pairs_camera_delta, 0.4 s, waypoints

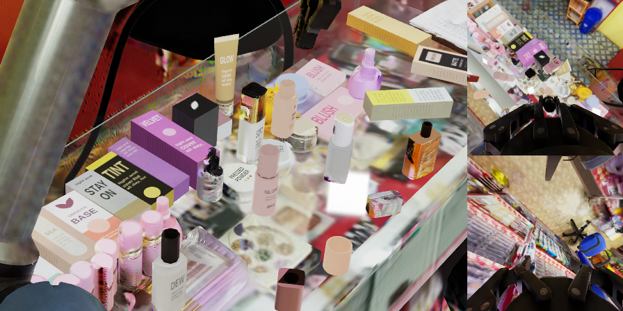R 307 407 364, 42 67 61, -14 -62 77, 88. L 104 -178 1501, -26 78 56, -13 -61 78, 28. Camera 940, 6 -79 -60

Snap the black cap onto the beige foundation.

L: position x=+0 y=+24 z=+27 rotation rx=-0.1 ry=+0.0 rz=+0.1 grip=-28
